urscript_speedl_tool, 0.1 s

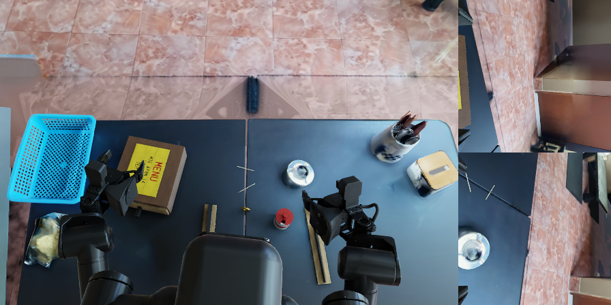R 273 1013 338, -30 53 79, 95 9 30, 105. L -308 1029 443, 30 28 91, 95 0 -31, 105. Camera 1257, 1 92 40, 100 -1 0

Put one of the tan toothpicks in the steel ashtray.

speedl(in_tool([0.037, -0.230, 0.162, 0.43, -0.03, 0.07]), a=5) # right
rq_move(0) # right
speedl(in_tool([0.000, 0.000, 0.000, 0.00, 0.00, 0.00]), a=5) # left
rq_move(0) # left
